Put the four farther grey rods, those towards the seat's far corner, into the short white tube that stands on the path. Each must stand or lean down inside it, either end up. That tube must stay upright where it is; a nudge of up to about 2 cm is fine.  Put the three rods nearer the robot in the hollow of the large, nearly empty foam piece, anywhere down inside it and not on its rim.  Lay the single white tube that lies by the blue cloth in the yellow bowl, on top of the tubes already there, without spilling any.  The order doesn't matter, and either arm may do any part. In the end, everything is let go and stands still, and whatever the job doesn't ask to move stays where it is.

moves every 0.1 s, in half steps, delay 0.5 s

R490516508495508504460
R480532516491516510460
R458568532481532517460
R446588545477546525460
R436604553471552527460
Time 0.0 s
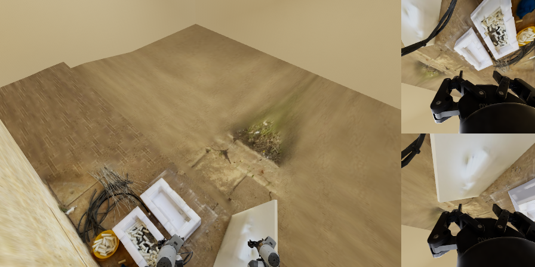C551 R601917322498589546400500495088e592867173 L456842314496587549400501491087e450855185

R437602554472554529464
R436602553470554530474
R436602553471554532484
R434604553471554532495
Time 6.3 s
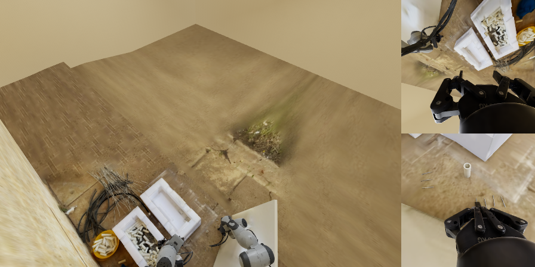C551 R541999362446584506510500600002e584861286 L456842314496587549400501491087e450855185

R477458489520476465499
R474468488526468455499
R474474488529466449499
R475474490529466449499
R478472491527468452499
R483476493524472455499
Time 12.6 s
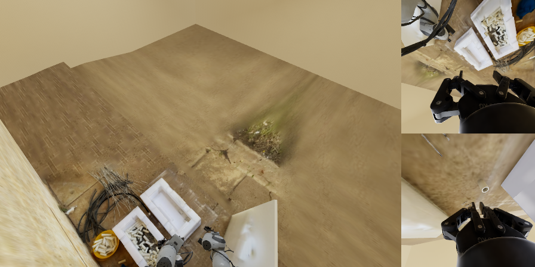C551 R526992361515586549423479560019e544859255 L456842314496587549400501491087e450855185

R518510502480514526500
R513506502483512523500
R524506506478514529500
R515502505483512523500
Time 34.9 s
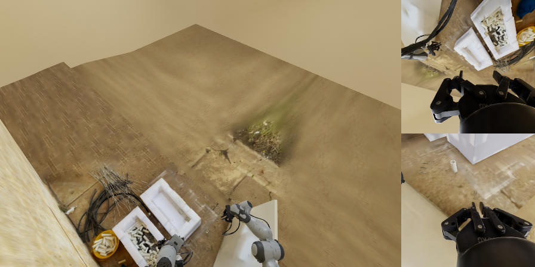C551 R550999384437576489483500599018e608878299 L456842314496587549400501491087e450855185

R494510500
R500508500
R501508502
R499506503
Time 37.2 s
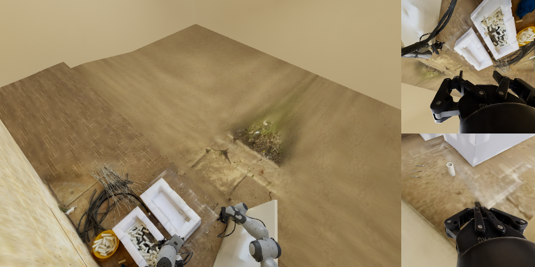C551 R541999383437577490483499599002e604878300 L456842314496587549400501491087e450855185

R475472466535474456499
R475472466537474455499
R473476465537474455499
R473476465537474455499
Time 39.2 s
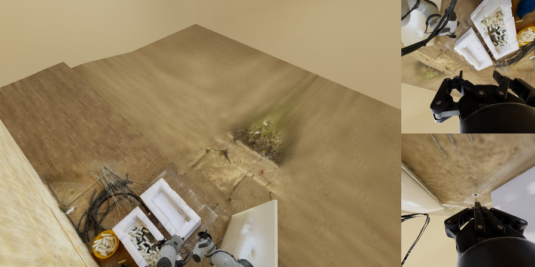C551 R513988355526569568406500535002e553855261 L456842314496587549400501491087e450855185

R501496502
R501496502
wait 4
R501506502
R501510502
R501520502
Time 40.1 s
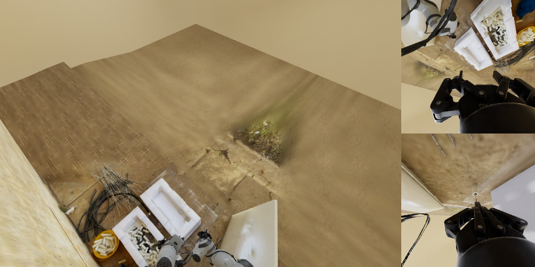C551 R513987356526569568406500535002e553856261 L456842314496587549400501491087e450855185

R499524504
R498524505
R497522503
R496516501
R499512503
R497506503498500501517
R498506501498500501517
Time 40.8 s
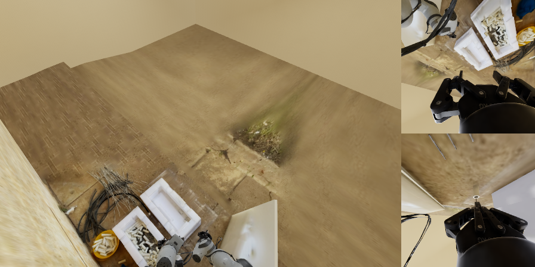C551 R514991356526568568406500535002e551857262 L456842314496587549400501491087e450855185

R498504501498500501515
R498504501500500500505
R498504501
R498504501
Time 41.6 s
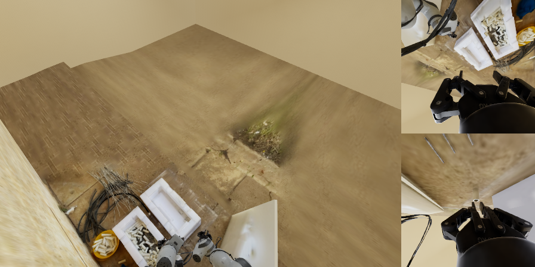C551 R514993356526569568406500535019e550858263 L456842314496587549400501491087e450855185

hold
hold
R503492501 L507520502498500501460
R504482501 L512540504496498499460
R527464499492496501500 L526582508493498498460
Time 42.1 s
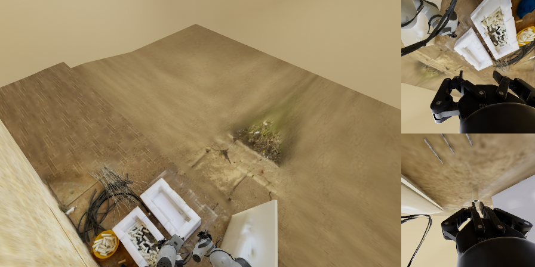C551 R513994356526569568406500535019e550859263 L456842314496587549400501491087e450855185

R549452493486492503500 L536606511493498498460
R588446492477488506540 L545630512490496497460
R607446490472486506540 L545632514490496497461
R619450487469484507540 L545632514489496498470
R612450487469484507540 L543632514490496497480
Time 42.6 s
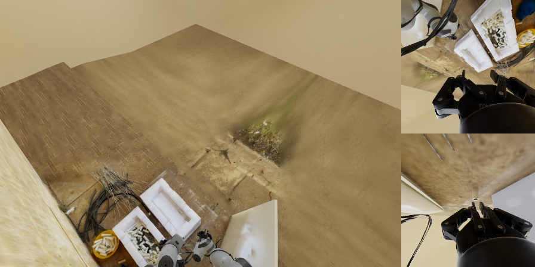C551 R514992357525569568406500535019e552857262 L458848314496588547400501490070e451856184

R566472489480490503540 L528576507496498499489
R556476491482492502538 L527576510495498498500
R533486492486494503528 L516540503
R566470494480492505519 L531586508493498498500
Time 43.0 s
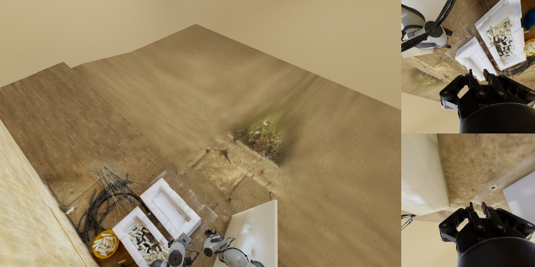C551 R532981356518579558404502527036e569848258 L466874317496592539401501488033e452858180

R554476491487492505509 L518550508
R564472490480492505500 L530584506493498498500
R548480491484492503500 L517546507
R571466492479488506500 L529584511491498499500
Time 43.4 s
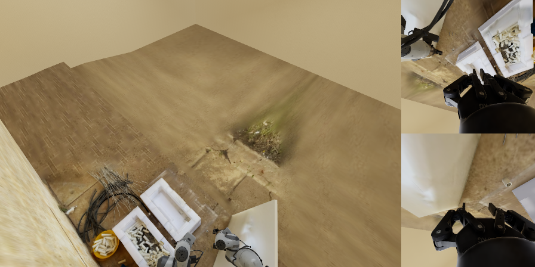C551 R547975355512588547402503519074e583843252 L472892318497594534401502486017e453858180

R547478490485492505500 L518548508
R565470492481492507500 L531584508493498498500
R573468491478488504500 L538602510493496498500
R573466495479488506500 L547640513489496498500
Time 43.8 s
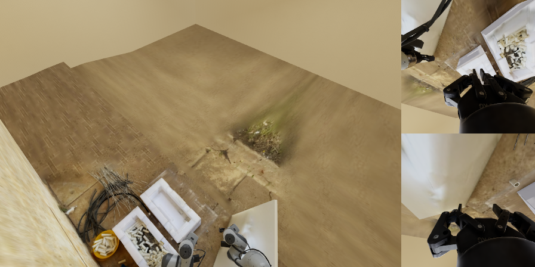C551 R560970354508592537401503514088e592842246 L476906319497595530401502484017e453857182

R547472496485492505500 L547640519489496498500
R508496493492496503500 L545628518489496498500
L546626515489496498500
L546630515490496497500
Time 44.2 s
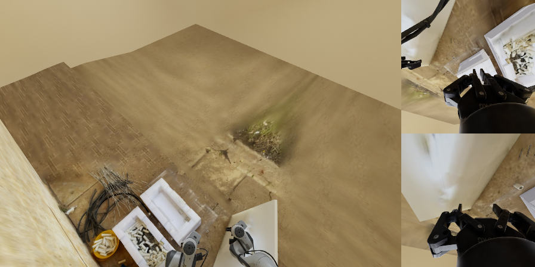C551 R573964353504597526400502507088e600842241 L481921321497597525402501483017e454853188

L540632517490496497500
L543632519489496500500
L545630518489496500500
L544624522489496500500
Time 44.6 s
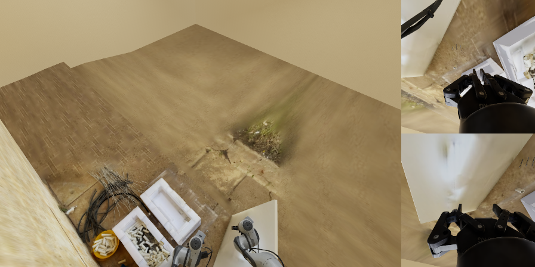C551 R582960352501599517400501503088e605842238 L491950323498599515402501480017e456848206

L539620520491496499500
L531586515493498498500
L521556512
L506516506
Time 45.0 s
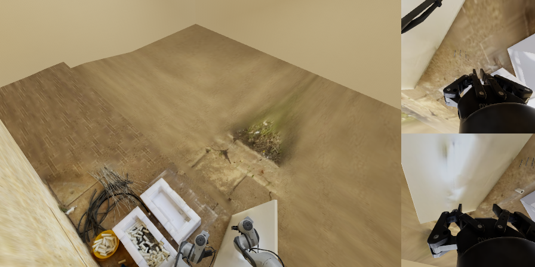C551 R582960352501599517400500502088e605842238 L500978325499600507403501477017e457846233

L503502501
hold
hold
hold
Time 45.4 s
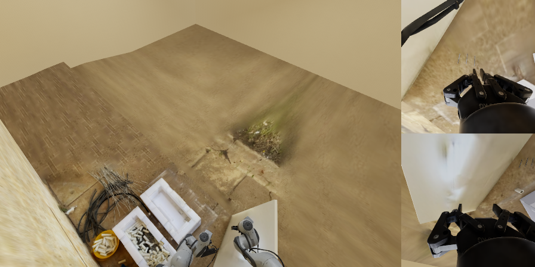C551 R582960352501599517400500502088e605842238 L507999328501600500403501475017e454854261

hold
L502504495
L504508492
L505508490
L504510492
L504510492
L504510492
L506510492
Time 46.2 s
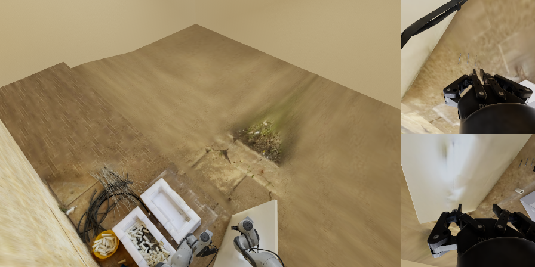C551 R582960352501599517400500502088e605842238 L508999328500600500403500475017e454855263

L503510490
L503510490
L503510490
L504510492
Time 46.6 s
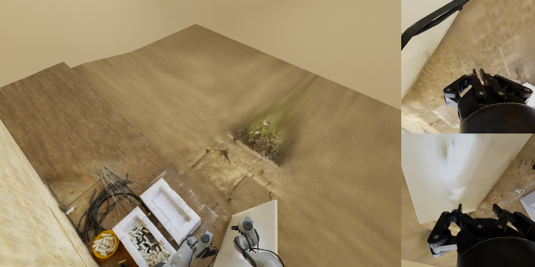C551 R582960352501599517400500502088e605842238 L508999326500600500403500475017e455855264

L506508492
L503508497
L500506500
L500508500
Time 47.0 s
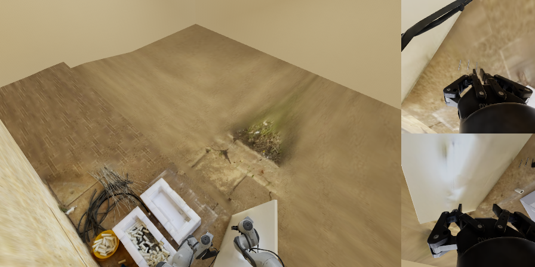C551 R582960352501599517400500502088e605842238 L509999324500600500403500475017e455855264

L502508499
L503508501
L501506502
L501506502
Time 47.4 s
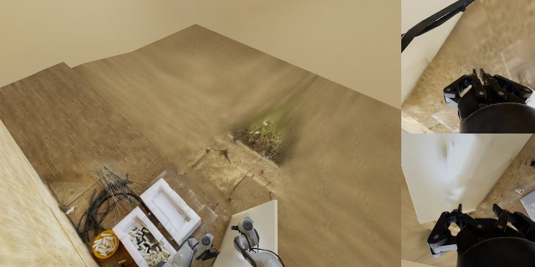C551 R582960352501599517400500502088e605842238 L509999323500600500403500475017e456856265

L501506502
L503508501
L503508501
L503508501
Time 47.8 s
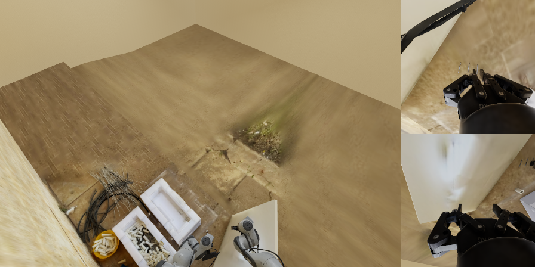C551 R582960352501599517400500502088e605842238 L509999323500600500403500475017e456856266

L500506500
L500506500
L500508500
L500500500
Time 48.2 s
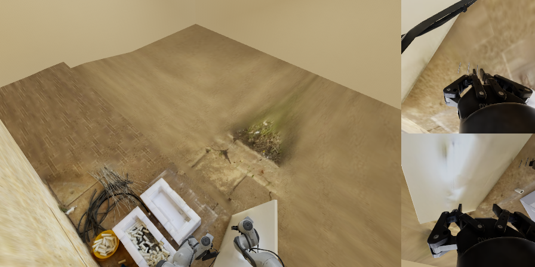C551 R582960352501599517400500502088e605842238 L509999323500600500403500475017e456857266

hold
hold
hold
L500500500500500500482
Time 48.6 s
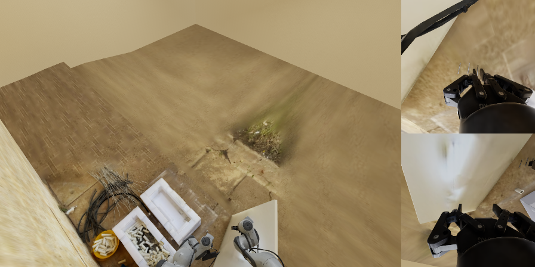C551 R582960352501599517400500502088e605842238 L509999323500600501403500475017e456857267

L500502500500500500482
L500502500500500500485
L500502500500500500495
hold
hold
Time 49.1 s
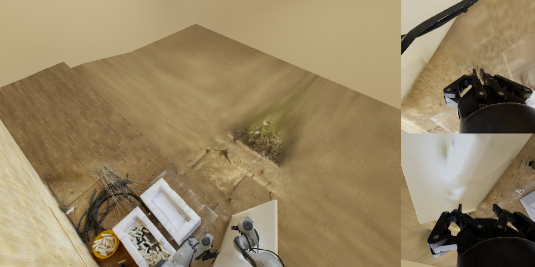C551 R582960352501599517400500502088e605842238 L509999323500600501403500475016e456857267

L498488501
L497474503
L480436516500504500498
L467410527498506501498
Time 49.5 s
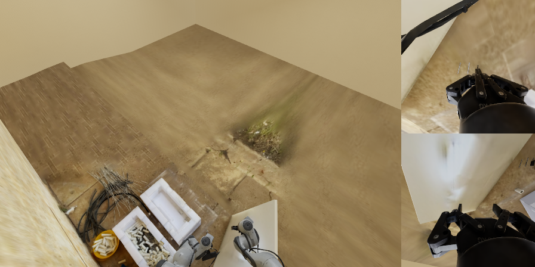C551 R582960352501599517400500502088e605842238 L509999323500600501403500475002e456856266

L450388539498508501498
L448384544498510501498
L445382547498512501498
L445382547498512501498
L445386547497510499498
L443388550497510499498
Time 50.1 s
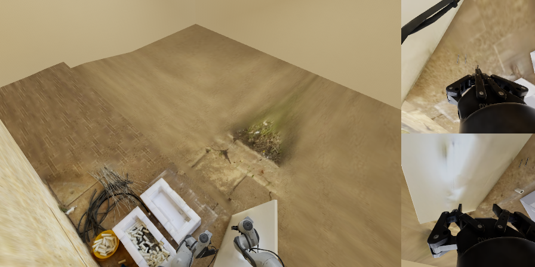C551 R582960352501599517400500502088e605842238 L504994328500600501402501478002e454851256

L432410560497512499498
L425430569497512499498
L411468583498510501498
L403488592498510501498
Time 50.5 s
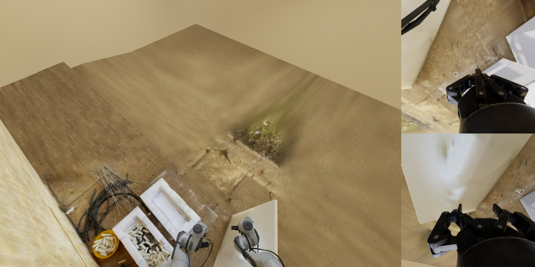C551 R582960352501599517400500502088e605842238 L493970338500600502401500486002e455847241

L404510594498512501498
L404520589498512501498
L418542578498510501498
L427558570498510501498
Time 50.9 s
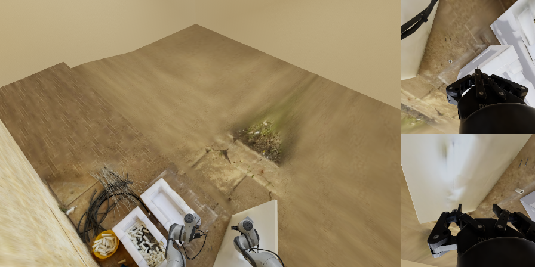C551 R582960352501599517400500502088e605842238 L478953352501600501400501493002e452847241

L452552551498508501498
L468534535
L490508512
L497498503
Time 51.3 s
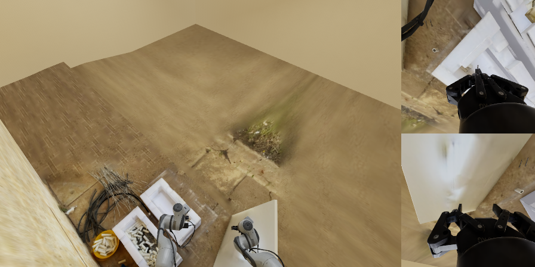C551 R582960352501599517400500502088e605842238 L457956370500600501400500501002e444851257

hold
hold
hold
hold
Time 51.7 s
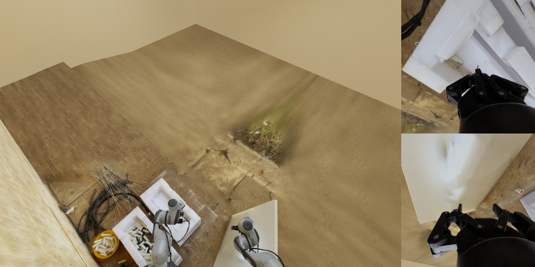C551 R582960352501599517400500502088e605842238 L448966380501600500400501505002e438857268

L500520500
L500542500
L500586500
L501608502
L501594502
L501566504
L499528503
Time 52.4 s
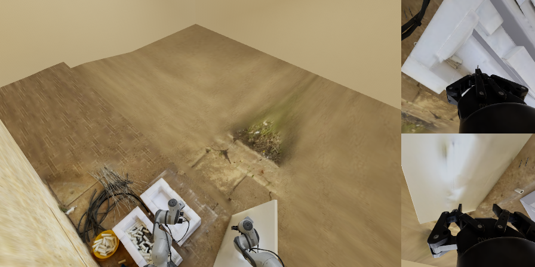C551 R582960352501599517400500502088e605842238 L447968380500600499400500506002e437858269

L500518500
L500510500502500499516
L500504500502500499516
L500500500500500500514
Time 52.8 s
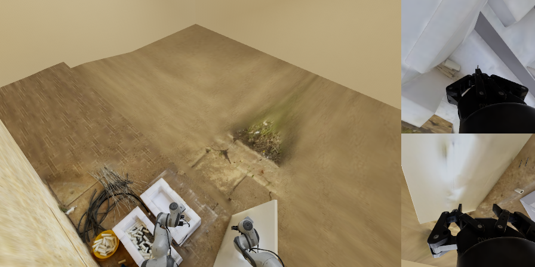C551 R582960352501599517400500502088e605842238 L448987380501600499400501506002e435864276

L500498500500500500506
hold
hold
hold
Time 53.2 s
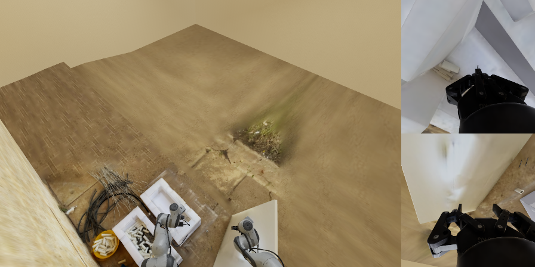C551 R582960352501599517400500502088e605842238 L448990380500600500400500506008e435865278

hold
L504486499
L505470496
L514428486
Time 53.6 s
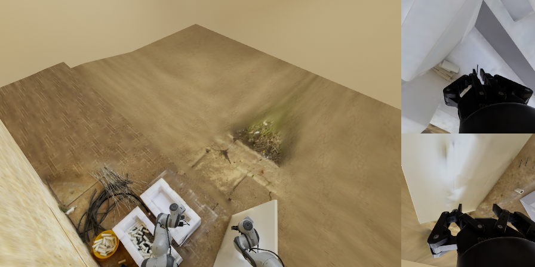C551 R582960352501599517400500502088e605842238 L447990380500600500400500506018e435865277

L524398479500496500500
L535374468498494501500
L542372464497494499500
L556394455499494498500
L568414446499494498500
L591458427500494500500
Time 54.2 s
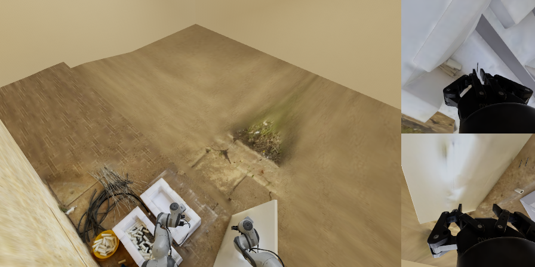C551 R582960352501599517400500502088e605842238 L450978379500600501400500505018e438860271

L605482420499494498500
L610508414499494498500
L608514417500494500500
L596544425500494500500
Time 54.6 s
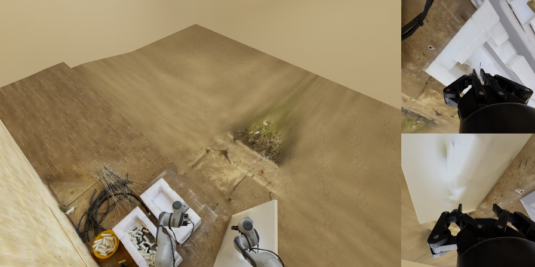C551 R582960352501599517400500502088e605842238 L459956372500600500400500501018e444852258

L587572433500494500500
L570604447501494497500
L565614456502494499500
L563620456502494499500
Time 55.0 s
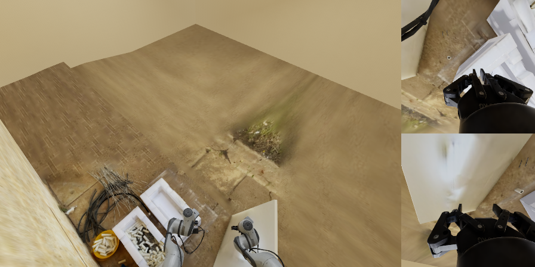C551 R582960352501599517400500502088e605842238 L481952355500600499400500498018e451848246

L565618456500494500500
L561612457500494500500
L558608460501494502500
L542578474
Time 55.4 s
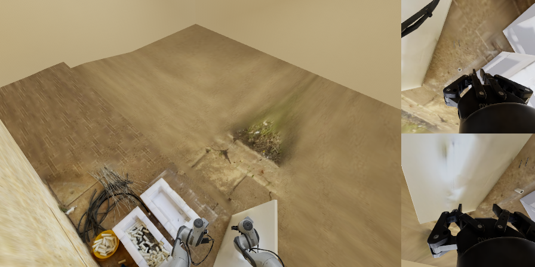C551 R582960352501599517400500502088e605842238 L498968341500600499400500494018e454848245

L526552484502496499500
L508516499
L502504499
L500502500
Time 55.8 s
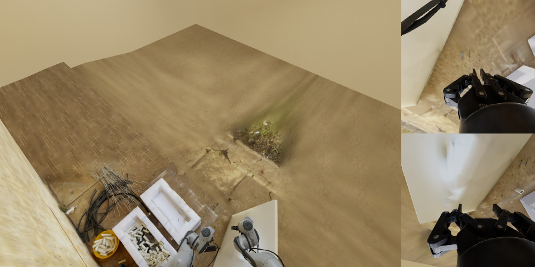C551 R582960352501599517400500502088e605842238 L511992331500600499401500490018e455852258

hold
hold
hold
hold
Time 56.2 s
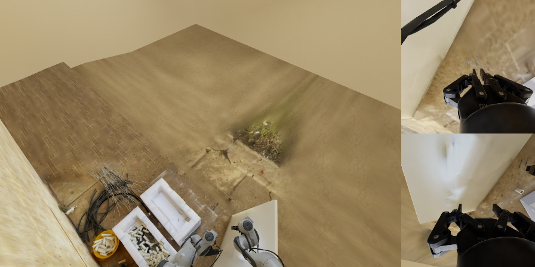C551 R582960352501599517400500502088e605842238 L516999328500600500401500488018e458856266

L503510490
L503520480500502500500
L503526471
L501524474
L500516487
L501512497
L499508504
L501508502
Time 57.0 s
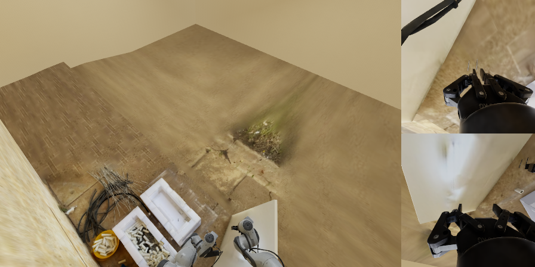C551 R582960352501599517400500502088e605842238 L516999325500600499401500488018e458857266

L503506501
L501504502
L501502502500502500481
L500504500500502500481
